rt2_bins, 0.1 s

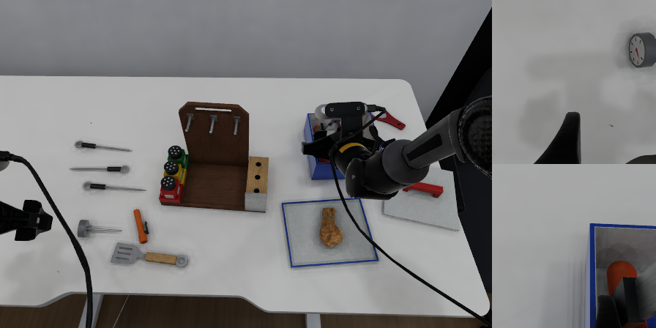R 453 -174 93, 84 8 -54, 9 -100 0, 43. L 216 347 158, 34 -1 -94, -1 -100 1, 80. Camera 9 -10 634, 56 1 -83, 2 -100 0

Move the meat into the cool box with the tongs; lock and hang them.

0 128 127 133 128 128 128 150 128 128 128 128 128 128 51
